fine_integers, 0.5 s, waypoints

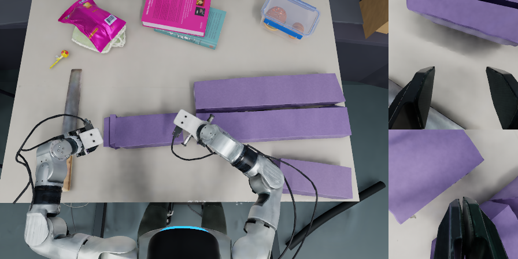R 354 -4 70, 39 42 -82, 85 -51 14, 0. L 311 305 47, 42 -24 -88, -87 -37 -31, 46. Camera 151 7 854, 24 -4 -97, 2 -100 4
35439,-440,6982,-24472,-14485,-8579,0,31055,30543,4684,-24479,17343,-7648,4647

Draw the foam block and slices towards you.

35355,-260,4865,-24501,-14537,-8613,0,32146,29632,3910,-22850,19469,-7109,4756
